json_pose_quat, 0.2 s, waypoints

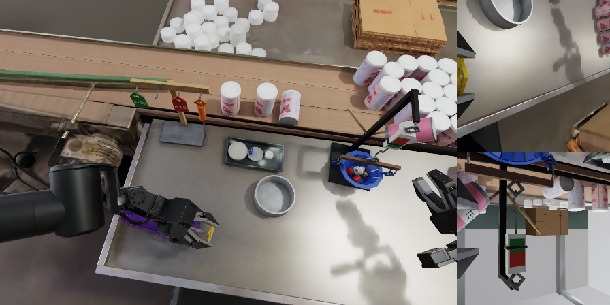R 420 -401 216, 87 49 0, 0 0 100, 43. L 232 97 153, -13 -73 -67, -98 18 0, 40. Camera 156 37 785, 42 6 -90, 14 -99 0
{"right": {"position": [0.420, -0.401, 0.216], "rotation": [0.355, 0.357, 0.612, 0.610], "gripper": 0.043}, "left": {"position": [0.232, 0.097, 0.153], "rotation": [0.311, 0.586, -0.702, 0.258], "gripper": 0.040}}

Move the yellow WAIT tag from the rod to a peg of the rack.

{"right": {"rotation": [0.355, 0.357, 0.613, 0.610], "gripper": 0.044}, "left": {"position": [0.233, 0.096, 0.159], "rotation": [0.309, 0.585, -0.703, 0.262], "gripper": 0.000}}
